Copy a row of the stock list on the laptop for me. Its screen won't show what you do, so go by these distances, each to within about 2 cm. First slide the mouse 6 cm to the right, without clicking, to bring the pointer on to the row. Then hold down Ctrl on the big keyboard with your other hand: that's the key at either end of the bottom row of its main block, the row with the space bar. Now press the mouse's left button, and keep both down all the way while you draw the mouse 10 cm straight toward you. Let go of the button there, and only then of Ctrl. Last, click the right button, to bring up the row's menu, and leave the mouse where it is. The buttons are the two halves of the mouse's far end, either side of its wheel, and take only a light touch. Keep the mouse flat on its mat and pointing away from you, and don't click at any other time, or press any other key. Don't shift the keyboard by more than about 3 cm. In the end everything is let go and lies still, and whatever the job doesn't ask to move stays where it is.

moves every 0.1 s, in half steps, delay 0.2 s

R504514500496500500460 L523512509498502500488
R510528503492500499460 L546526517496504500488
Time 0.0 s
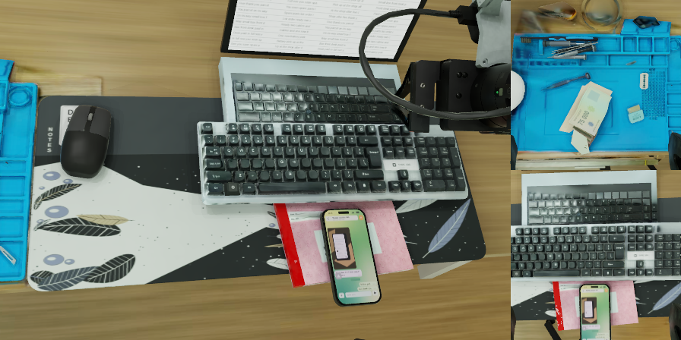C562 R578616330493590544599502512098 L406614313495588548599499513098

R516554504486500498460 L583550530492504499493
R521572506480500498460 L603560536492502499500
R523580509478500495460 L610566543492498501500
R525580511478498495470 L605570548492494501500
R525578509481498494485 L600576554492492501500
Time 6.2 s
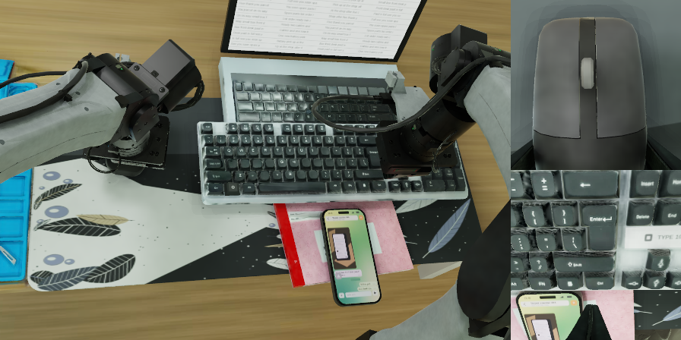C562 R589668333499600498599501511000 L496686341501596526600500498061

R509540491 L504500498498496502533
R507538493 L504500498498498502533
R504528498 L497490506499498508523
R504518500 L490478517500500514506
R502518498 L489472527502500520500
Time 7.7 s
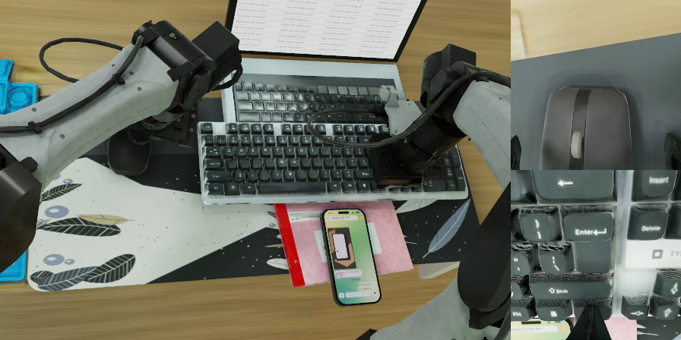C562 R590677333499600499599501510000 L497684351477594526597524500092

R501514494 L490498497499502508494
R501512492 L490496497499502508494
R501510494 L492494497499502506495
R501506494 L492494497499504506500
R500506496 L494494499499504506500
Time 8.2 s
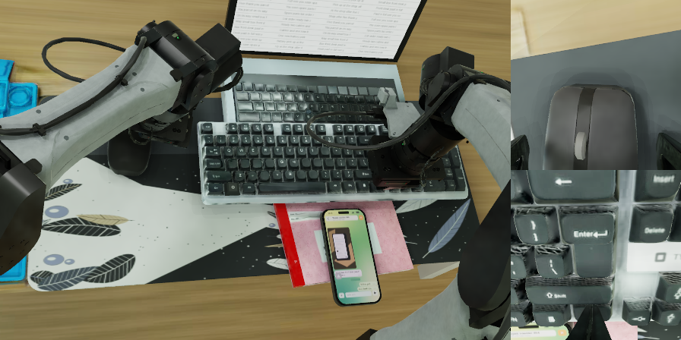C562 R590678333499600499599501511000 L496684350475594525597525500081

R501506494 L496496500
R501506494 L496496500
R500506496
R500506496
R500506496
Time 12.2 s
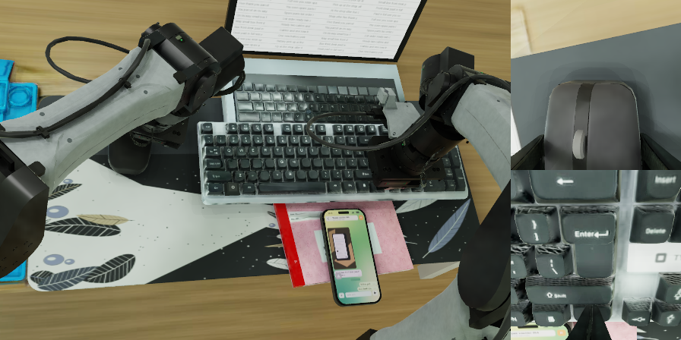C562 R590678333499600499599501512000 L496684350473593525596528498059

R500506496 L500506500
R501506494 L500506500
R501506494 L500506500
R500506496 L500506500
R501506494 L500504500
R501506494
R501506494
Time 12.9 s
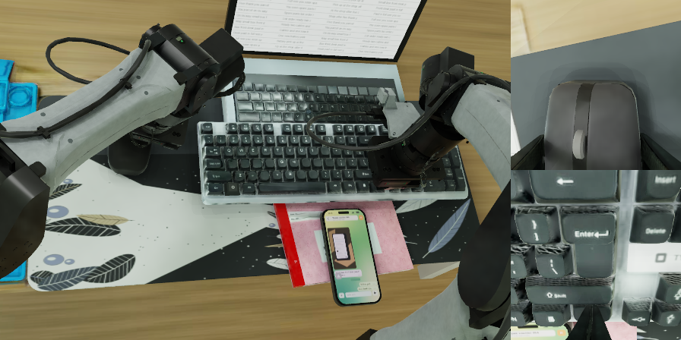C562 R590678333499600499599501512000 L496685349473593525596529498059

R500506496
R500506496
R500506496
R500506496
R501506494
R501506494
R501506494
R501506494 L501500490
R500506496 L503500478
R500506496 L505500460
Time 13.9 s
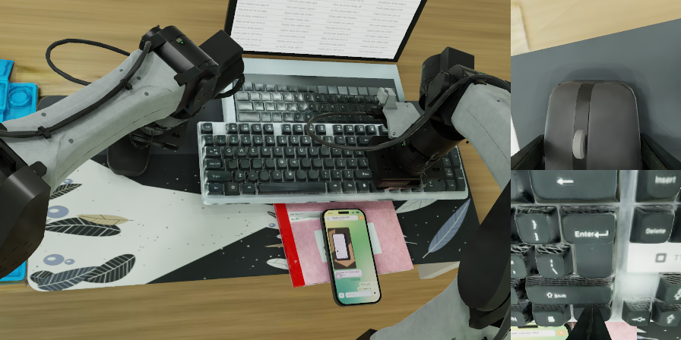C562 R590678333499600499599501512000 L496685349473593525596529498059

R501506494 L509500441
R501506494 L513500423
R500506496 L516502417
R501506494 L516502417
R501506494 L514502417494498495490
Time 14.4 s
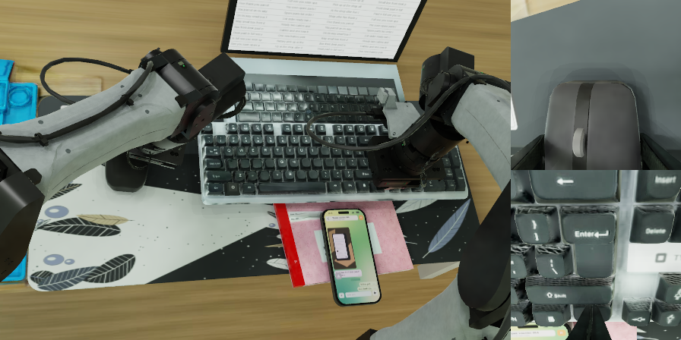C562 R590678333499600499599501512000 L496685340472592528595530498059

R500506496 L510502429494498497490
R500506496 L507500436494498497490
R501506494 L507500453494498497490
R501506494 L504500462492498497490
R500506496 L503500474492498497490
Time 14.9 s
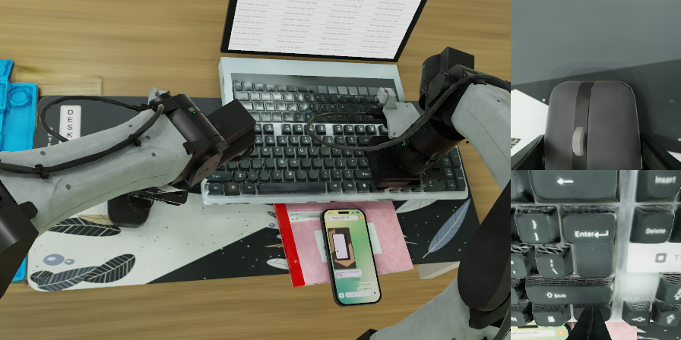C562 R590678333499600499599501512000 L498685328472592529596529498059

R500506496 L502500480492500499490
R501506494 L502500480492500499490
R500506496 L502500480492500499490
R500506496 L502500480492500499490
R500506496 L502500482492500499490
R501506494 L500500484492502499490
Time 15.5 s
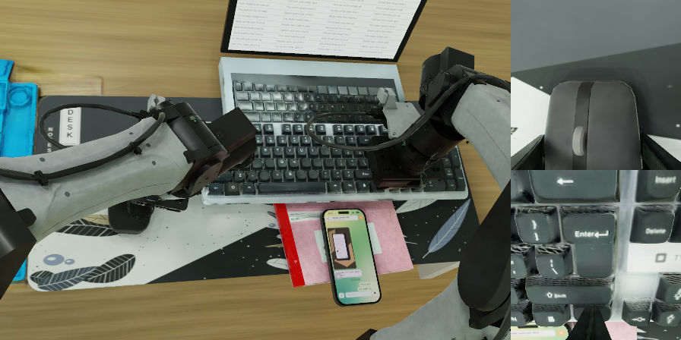C562 R590678333499600499599501512000 L498685327473592529596529500059

R500506496 L497500488492502501490
R501506494 L497500492494502501490
R501506494 L497500494
R501506494 L496500496
R501506494 L496500498
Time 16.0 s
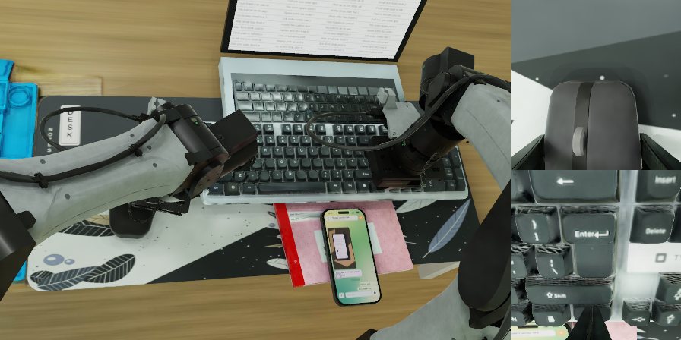C562 R590678333499600499599501512000 L499685326473593527596528499059

R501506494
R500506496
R500506496
R501506494
R501506494 L498500502500500502514
R501506494 L498500502500500500512
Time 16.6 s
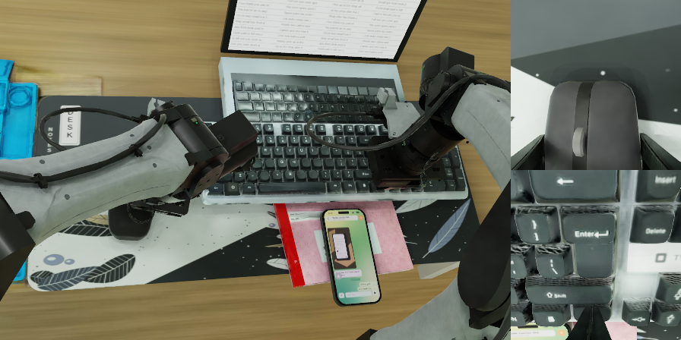C562 R590678333499600499599501512000 L498685325473593526596528498059

R501506494 L499500506502500500508
R501506494 L505500511
R501506494 L505500511
R501506494 L505500511
R501502494 L503482510506496499516
R500500496 L503464510506492497516
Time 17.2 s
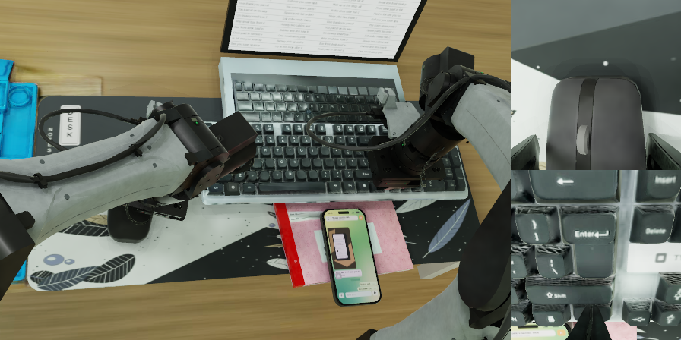C562 R590678333499600499599501512000 L498685324473593524596529497070

R500478496 L503448510506494497509
R503458494 L499436510504494498500
R508422497 L479434506504494498500
R514390500 L459434503504494498500
R522370505502502500540 L445448502504494500500
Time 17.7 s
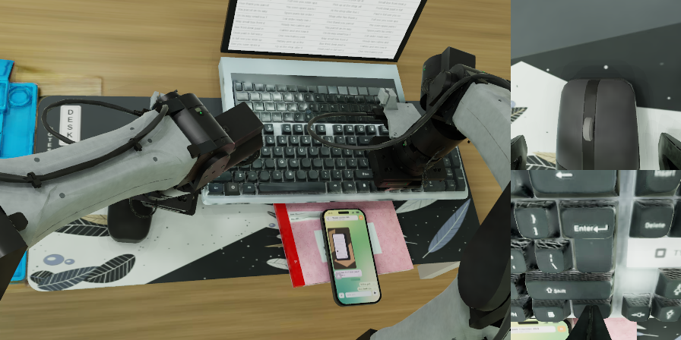C562 R590676332499600497599501511000 L499679325473593525596528497086

R525368495502500500540 L443458504
R522386486498500500540 L463478506
R516404480496498502540 L481496506
R505436478496498502540 L497508508
R498462480496498502531 L503516510506500497500
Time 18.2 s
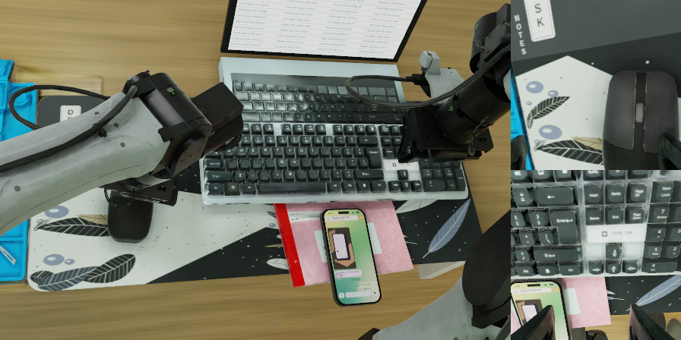C562 R597655336500600500600500510067 L491674324472593523596529500086

R494480483496498502516 L503522510506500497500
R493480489498498502506 L501528510506498497500
R494480495 L503518510
R496480498 L501514508
R498482500 L496512504
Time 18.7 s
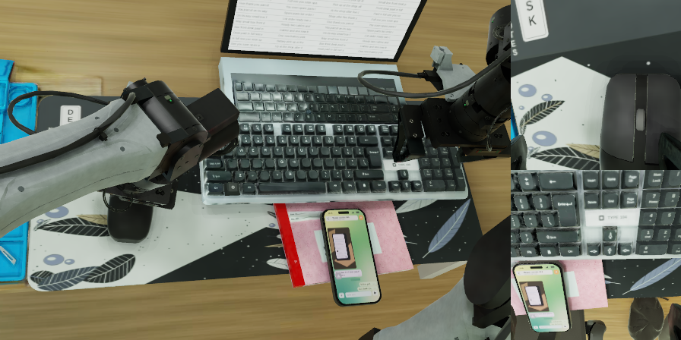C562 R597653333499600497599501511097 L492677325474593525596527500086

R498488502 L494510503
R498492500 L494510501
R498494502 L492510501
R500494502 L492508499
R500496502 L490506499
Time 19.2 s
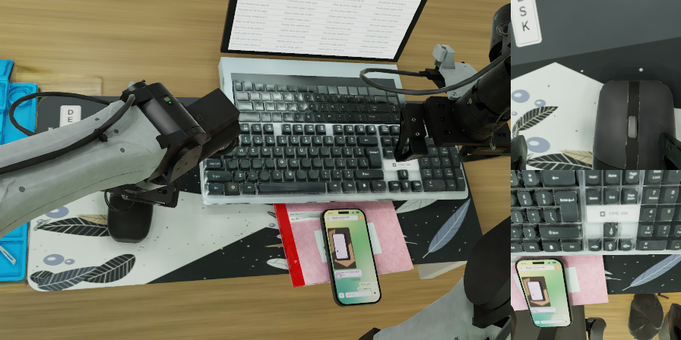C562 R597651333499600497599502511097 L492677325475593526597526500086

L490506497
L490506497
L490506497
L490506497
L490504499497500506500
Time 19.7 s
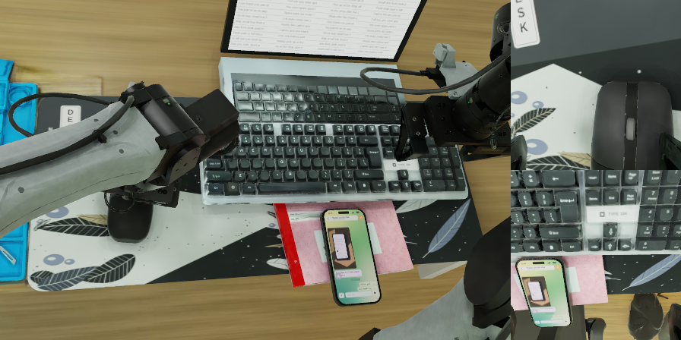C562 R597651333499600497599501511097 L493678325475593526597525500086

L490504499497500506500
L490504499497500506500
L490504497497500506500
L492510497497500506500
L494516497
L496516498
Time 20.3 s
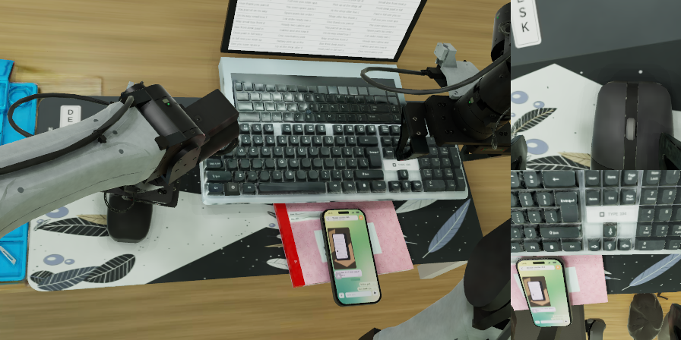C562 R597650333499600498599501511097 L492678325475593527597526501086

L498518498
L498518498
L498518498
L498488498
L498458498
L496438485501500494513
L497424477506500481513
L501408470514500467506
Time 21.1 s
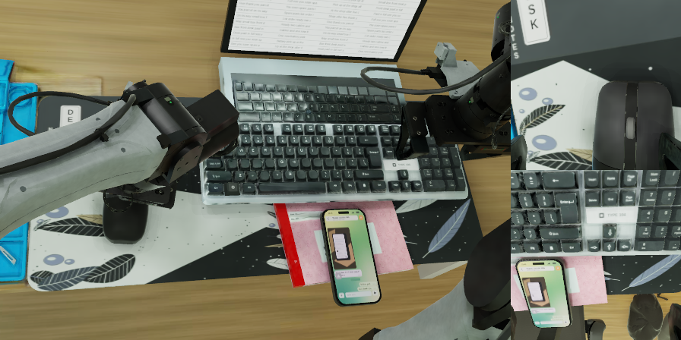C562 R597650333499600498599501511097 L490676324470592524595531500092

L508392467517500458500
L525390477522500450500
L534398482522500448500
L539420490519500456500
L541436495517500462500
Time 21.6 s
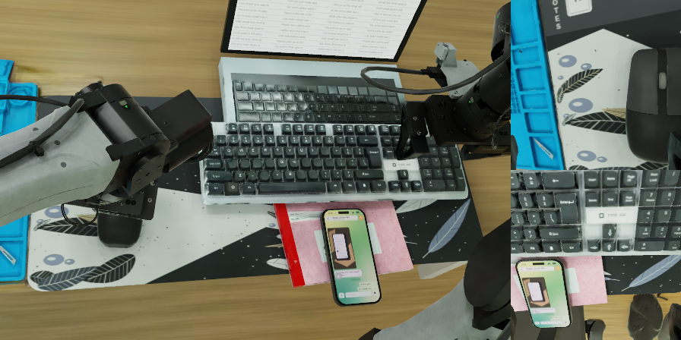C562 R597650333499600498599501511097 L483665316478594527597522502098

L544450503514502467500
L542456503512502469500
L543456507511502471500
L543454509511502471500
L543452509511502471500
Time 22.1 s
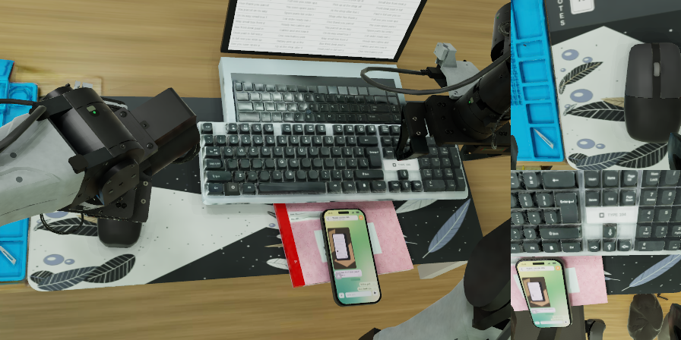C562 R597651333499600498599501511097 L482663314482594528598518503098

L541452509513502473500
L537456510511502477500
L529468509508502483500
L519484508505502491500
L507496505
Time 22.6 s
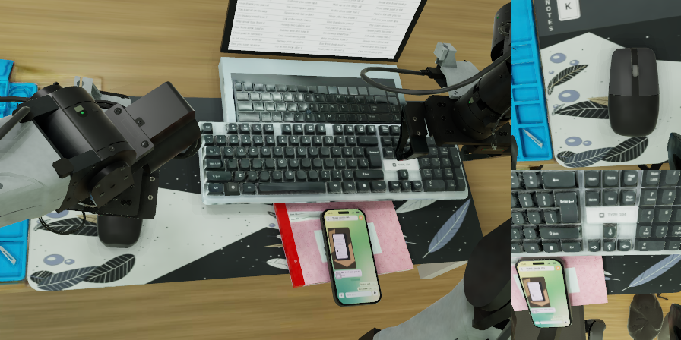C562 R597651333499600498599501511097 L486657314492594532600508503098

hold
hold
hold
hold
hold
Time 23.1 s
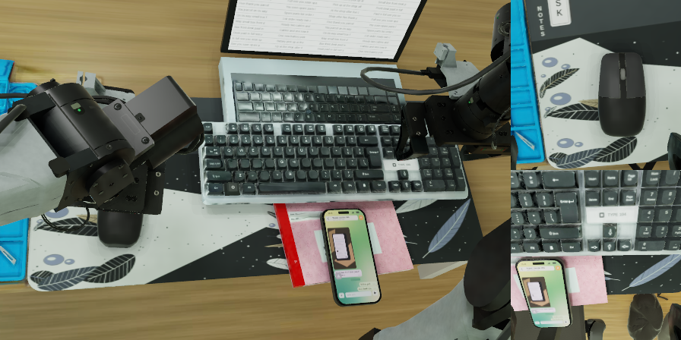C562 R597651333499600498599501511097 L487657315494594533600506503098

hold
hold
hold
hold
hold
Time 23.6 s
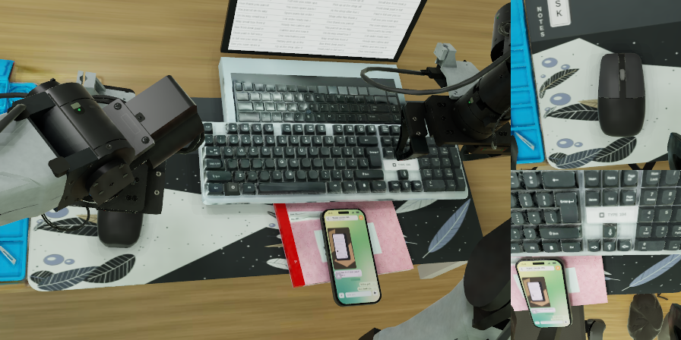C562 R597651333499600498599501511097 L487657315494594533600506503098

hold
hold
hold
hold
hold
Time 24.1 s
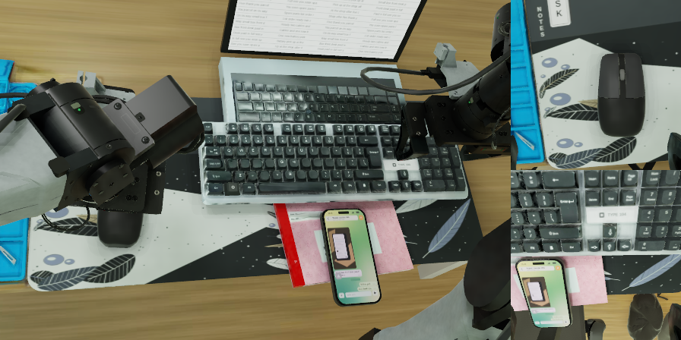C562 R597651333499600498599501511097 L487657315494594533600506503098

done
